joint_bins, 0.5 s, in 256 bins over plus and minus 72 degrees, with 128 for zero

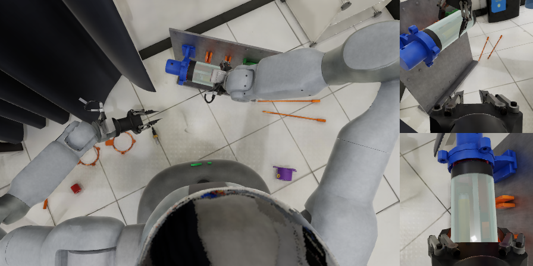R joints 51 71 -117 104 92 -24 19, 519 -72 312, 45 16 -88, 87 -28 40, 80. L joints 57 -21 10 -100 -28 -9 32, 384 167 286, 34 -77 -54, -94 -29 -17, 29. Camera 123 19 1268, 18 -1 -98, -6 -100 0

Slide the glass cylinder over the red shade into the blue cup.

129 131 127 127 130 130 128 105 128 128 128 128 128 128 128 77
